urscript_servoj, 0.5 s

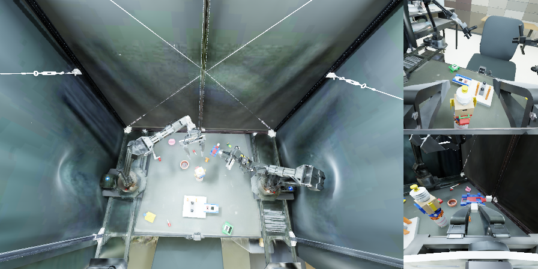R joints -25 -23 63 11 -28 -9, 168 -136 216, 47 85 -23, 88 -48 0, 15. L joints 39 29 -29 -72 110 89, 108 23 326, -92 -26 -29, -30 95 11, 63. Camera -196 16 1252, 43 -2 -90, 1 -100 3
servoj([-0.4348, -0.3999, 1.0955, 0.1995, -0.4953, -0.1539]) # right
rq_move(194) # right
servoj([0.6743, 0.4978, -0.5117, -1.2515, 1.9131, 1.5612]) # left
rq_move(3) # left

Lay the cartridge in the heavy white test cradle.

servoj([-0.2025, -0.3716, 1.0890, 0.8392, -0.6362, -0.5975]) # right
rq_move(255) # right
servoj([0.7861, 0.6477, -0.2925, -1.5384, 1.9223, 1.8821]) # left
rq_move(0) # left
